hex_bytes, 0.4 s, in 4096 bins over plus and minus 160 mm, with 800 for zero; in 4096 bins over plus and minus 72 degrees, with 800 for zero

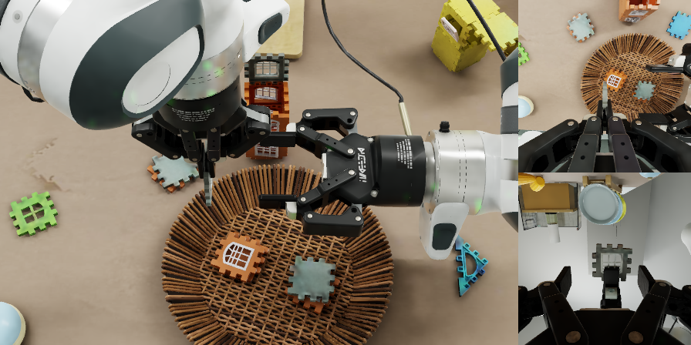R 4 687 406, -100 1 2, -2 1 -100, 72. L -53 660 396, 1 100 0, 100 -1 1, 6. Camera 867, 0 86 51, 100 0 0

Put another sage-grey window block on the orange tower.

7FD8047DA7FF8047FB2D87FE8058017FC800803FF7
